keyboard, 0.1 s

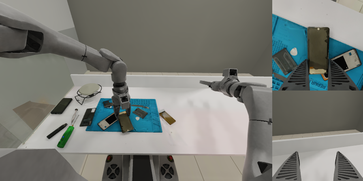R 510 405 639, 18 43 89, 98 0 -20, 119. L -86 543 470, -1 100 0, -93 -1 -36, 65. Base. Camera 581, 0 59 81, 100 0 0

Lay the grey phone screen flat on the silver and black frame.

R> x1 L> a5 w2 e6 x5
